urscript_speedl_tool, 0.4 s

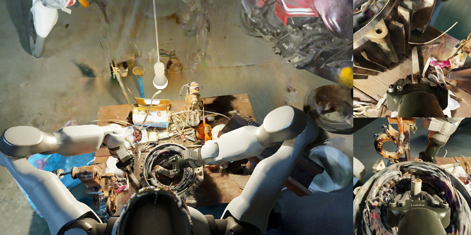R -55 1094 285, -74 67 -6, -7 0 100, 29. L -217 1196 295, 17 94 -30, -80 -5 -60, 16. Camera 1217, 1 89 46, 100 -2 0

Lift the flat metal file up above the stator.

speedl(in_tool([-0.003, 0.001, 0.000, 0.00, 0.00, 0.00]), a=5) # right
rq_move(150) # right
speedl(in_tool([0.000, 0.000, -0.001, 0.00, 0.00, 0.00]), a=5) # left
rq_move(255) # left
